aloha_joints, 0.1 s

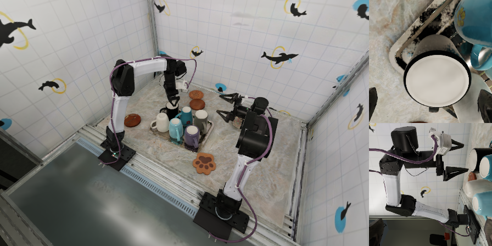R joints 6 108 57 57 -85 97, 374 -100 235, -1 100 0, -2 0 -100, 96. L joints -18 116 105 -77 0 27, 381 194 134, 4 -1 -100, -68 -73 -2, 95. Camera -249 -264 783, 58 34 -74, 51 -86 0
[-0.306, 2.029, 1.835, -1.341, 0.000, 0.477, 1.00, 0.097, 1.892, 0.996, 0.998, -1.488, 1.694, 1.00]

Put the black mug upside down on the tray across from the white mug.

[-0.197, 2.017, 1.968, -1.533, -0.002, 0.587, 0.99, 0.097, 1.892, 0.996, 0.998, -1.488, 1.694, 1.00]
